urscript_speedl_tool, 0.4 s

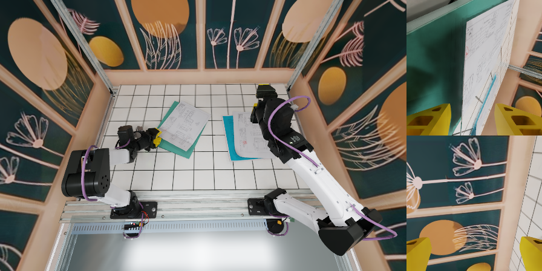R 207 493 448, -1 20 98, 2 98 -20, 73. L -228 782 450, 61 46 65, 20 -88 43, 37. Camera 845, 0 87 50, 100 0 0

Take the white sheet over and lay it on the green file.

speedl(in_tool([0.000, 0.000, 0.000, 0.00, 0.00, 0.00]), a=5) # right
rq_move(51) # right
speedl(in_tool([-0.013, -0.013, -0.043, 0.01, 0.00, -0.01]), a=5) # left
rq_move(152) # left
